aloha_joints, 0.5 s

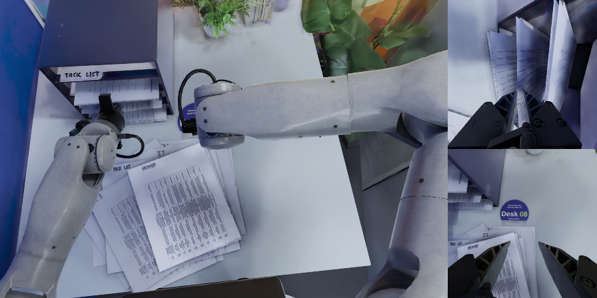R joints 3 -62 -21 -108 154 2 -67, 413 -25 163, 35 1 -94, 0 -100 -1, 49. L joints 83 -58 -69 -99 -124 -18 44, 525 213 92, 74 -7 -67, 67 -2 74, 9. Camera 95 -14 853, 35 -4 -93, -10 -99 0
[1.448, -1.004, -1.202, -1.723, -2.163, -0.317, 0.774, 0.11, 0.055, -1.074, -0.375, -1.892, 2.681, 0.033, -1.169, 0.59]

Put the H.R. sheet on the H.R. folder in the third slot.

[1.421, -1.014, -1.194, -1.699, -2.161, -0.312, 0.781, 0.31, 0.038, -1.065, -0.394, -1.899, 2.660, 0.026, -1.159, 0.61]
